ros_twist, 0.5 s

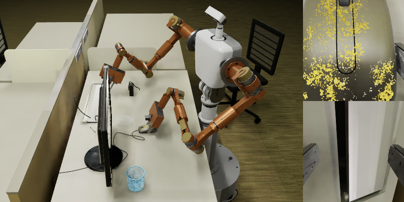R 561 -385 90, 41 -14 -90, 85 -29 43, 56. L 414 69 23, 41 -11 -90, -26 -97 -1, 60. Camera 914 1469 1237, -29 -77 -56, -94 35 0

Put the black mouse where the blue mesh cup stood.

right_twist: {linear: {x: 0.000, y: 0.000, z: 0.000}, angular: {x: 0.00, y: 0.00, z: 0.00}}
right_gripper: {position: 0.056}
left_twist: {linear: {x: 0.126, y: -0.172, z: 0.152}, angular: {x: -0.01, y: 0.00, z: -0.18}}
left_gripper: {position: 0.055}
